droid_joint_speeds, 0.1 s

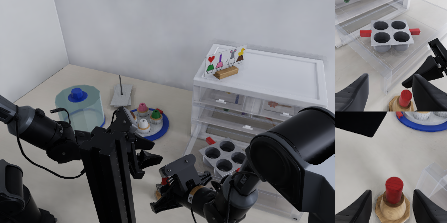R joints 49 108 -26 0 -45 0, 214 27 67, 46 70 -54, 83 -55 0, 43. L joints -48 76 -15 1 -26 0, 228 73 151, 62 -61 -50, -70 -72 0, 45. Camera -199 -140 657, 72 30 -62, 38 -93 0

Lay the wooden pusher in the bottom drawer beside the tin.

[0.00, 0.12, -0.11, -0.01, 0.01, -0.01, 0.61, 0.00, 0.00, 0.00, 0.00, 0.00, 0.00, 0.53]
